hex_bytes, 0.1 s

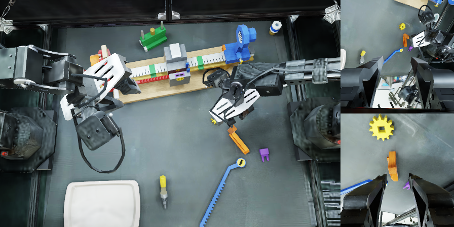R 195 807 202, 16 96 -22, 84 -2 54, 33. L -87 534 185, 51 86 7, 77 -49 40, 43. Camera 885, 0 96 27, 100 0 0

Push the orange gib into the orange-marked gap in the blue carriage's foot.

8037F58168047FF7E47BD80080080080080080052D
